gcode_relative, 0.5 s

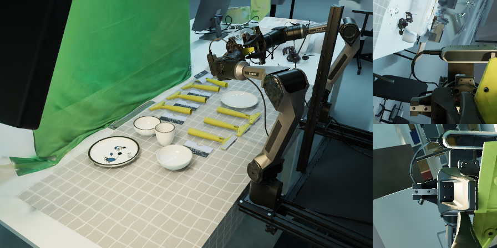R 227 -22 344, 15 99 -4, -32 1 -95, 38. L 250 -7 336, 21 -97 -8, 31 -1 95, 28. Camera -250 1087 746, 48 -71 -52, -83 -56 0

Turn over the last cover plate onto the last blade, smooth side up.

T1 G91 G1 X-4.6 Y-51.7 Z-10.3 A-9.5 B-10.9 C-7.6 S37.3
T2 G91 G1 X4.7 Y26.3 Z-9.5 A4.8 B-9.7 C1.7 S20.8
